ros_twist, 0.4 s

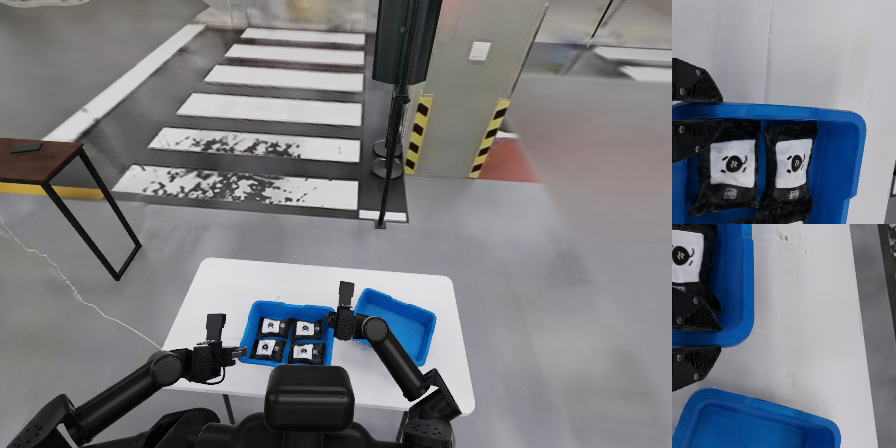R 496 -22 167, 49 17 -86, 3 -98 -18, 17. L 347 284 168, 51 -12 -85, 4 -99 17, 18. Camera -104 -53 1293, 69 4 -72, 8 -100 3

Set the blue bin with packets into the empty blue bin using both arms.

right_twist: {linear: {x: 0.011, y: -0.055, z: 0.000}, angular: {x: -0.01, y: 0.01, z: -0.03}}
right_gripper: {position: 0.000}
left_twist: {linear: {x: 0.025, y: -0.049, z: 0.003}, angular: {x: 0.00, y: 0.02, z: -0.05}}
left_gripper: {position: 0.000}
